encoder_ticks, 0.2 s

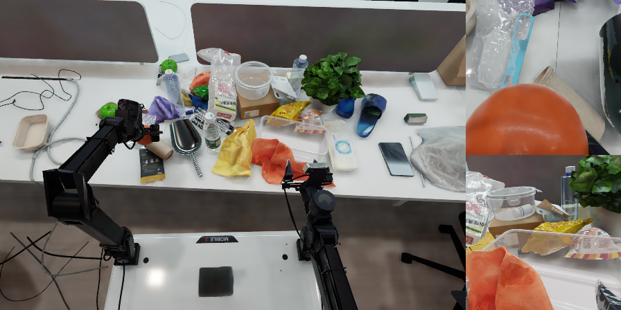R joints 5 2 -1 3 1 5, 246 -284 168, 100 7 -3, 6 -99 -10, 88. L joints -5 90 68 -36 -4 -6, 396 274 137, 52 2 -86, 3 -100 0, 73. Camera -185 -37 925, 53 -2 -85, -3 -100 1
2108,2070,2040,2077,2056,2102,88,1987,3068,2825,1636,2007,1983,73

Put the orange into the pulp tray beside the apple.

2108,2070,2040,2077,2056,2102,88,2028,3100,2860,1658,2024,2016,32
